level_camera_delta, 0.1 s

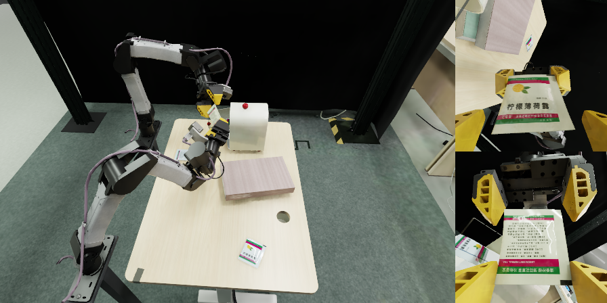R -41 609 725, 20 -24 95, 46 -83 -31, 68. L -61 575 784, 27 45 -85, 41 -85 -33, 94. Camera 836, 0 72 70, 100 0 0

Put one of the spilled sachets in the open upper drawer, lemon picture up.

R500500500500500500497 L500502497502496502500
